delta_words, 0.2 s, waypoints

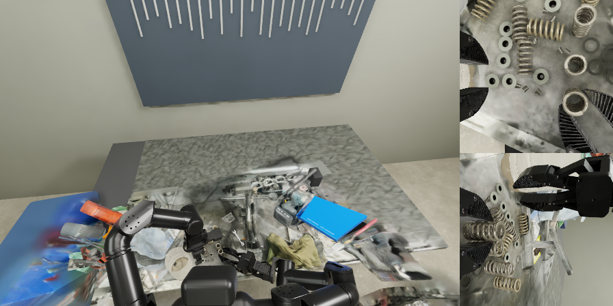R -60 1165 404, -87 23 44, 45 -1 89, 26. L -191 1151 380, -11 99 -3, 44 2 -90, 30. Camera 1214, -1 71 70, 100 2 0

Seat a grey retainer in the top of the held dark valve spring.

R left 2 down 1 near 5 tipleft 2 close 11 L right 1 down 4 near 1 tipnear 1 cw 1 close 1
